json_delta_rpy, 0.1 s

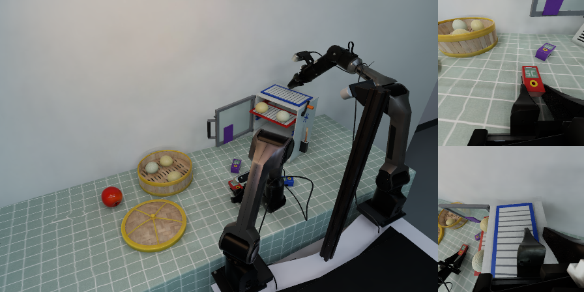R 502 -242 304, 63 32 -71, 35 -93 -11, 31. L 300 119 21, 87 5 -50, 6 -100 0, 34. Camera -441 580 841, 73 -37 -58, -45 -89 0

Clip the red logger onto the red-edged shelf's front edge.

{"left": {"position": {"x": -4.7, "y": -2.7, "z": 11.3}, "rotation": {"roll": -0.4, "pitch": 0.6, "yaw": -0.2}, "grip": 0.00}}
